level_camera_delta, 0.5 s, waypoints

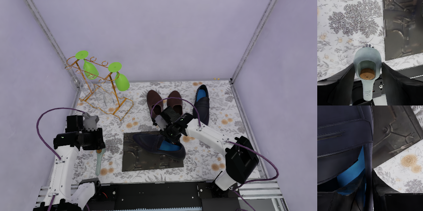R 61 853 355, -31 94 15, 56 5 83, 8. L -300 815 315, 21 88 43, 98 -21 -5, 43. Camera 973, 0 83 56, 100 0 0

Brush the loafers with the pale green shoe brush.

R488464497517515505492 L500500500500500500457
